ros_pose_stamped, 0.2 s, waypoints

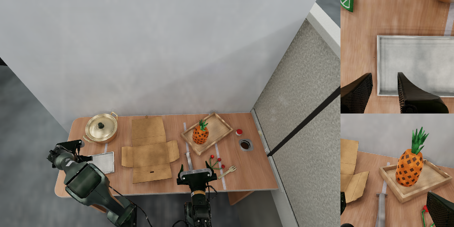R 178 -156 135, 93 0 -36, 6 -98 16, 100. L 221 395 75, 20 8 -98, 19 -98 -4, 32. Camera -122 -37 1001, 56 -2 -83, -3 -100 0
right_pose: {position: {x: 0.1784, y: -0.1557, z: 0.1345}, orientation: {x: 0.821, y: 0.071, z: 0.564, w: 0.050}}
right_gripper: {position: 0.0998}
left_pose: {position: {x: 0.2207, y: 0.3951, z: 0.0753}, orientation: {x: -0.990, y: -0.096, z: -0.101, w: 0.028}}
left_gripper: {position: 0.0321}

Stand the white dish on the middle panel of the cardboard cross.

left_pose: {position: {x: 0.2250, y: 0.4117, z: 0.0704}, orientation: {x: -0.989, y: -0.098, z: -0.104, w: 0.027}}
left_gripper: {position: 0.0322}
